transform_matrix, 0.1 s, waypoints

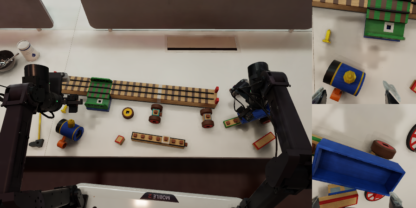R 385 -350 136, 12 -32 -94, 64 -70 32, 68. L 310 356 201, 34 3 -94, 7 -100 0, 63. Camera 15 5 878, 43 4 -90, 8 -100 0
right matrix: 0.756 0.643 0.118 0.385 0.642 -0.696 -0.320 -0.350 -0.124 0.318 -0.940 0.136; gripper: 0.068
left matrix: 0.937 0.074 0.342 0.310 0.068 -0.997 0.029 0.356 0.343 -0.004 -0.939 0.201; gripper: 0.063

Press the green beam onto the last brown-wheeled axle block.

right matrix: 0.494 0.863 0.110 0.385 0.844 -0.445 -0.298 -0.343 -0.208 0.240 -0.948 0.130
left matrix: 0.938 0.072 0.339 0.310 0.066 -0.997 0.030 0.356 0.341 -0.006 -0.940 0.200; gripper: 0.064
